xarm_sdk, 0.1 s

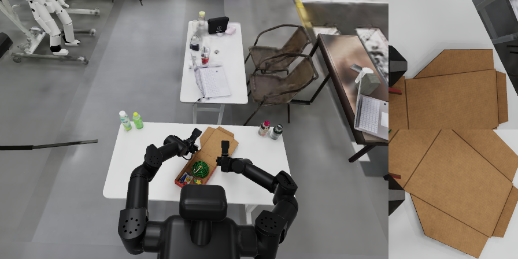R 526 -150 58, 50 -1 -87, -1 -100 0, 0. L 618 22 54, 47 -32 -82, -58 -82 -1, 0. Camera -103 28 1376, 55 1 -84, 3 -100 1
right.set_servo_cartesian([526.2, -150.1, 57.8, 179.9, -30.0, -0.7])
right.set_gripper_position(0)
left.set_servo_cartesian([618.1, 22.2, 54.1, -179.4, -34.7, -35.7])
left.set_gripper_position(0)

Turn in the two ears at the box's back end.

right.set_servo_cartesian([529.9, -139.6, 54.9, 179.9, -29.9, -0.7])
left.set_servo_cartesian([612.3, 13.1, 52.3, -179.4, -34.8, -35.7])
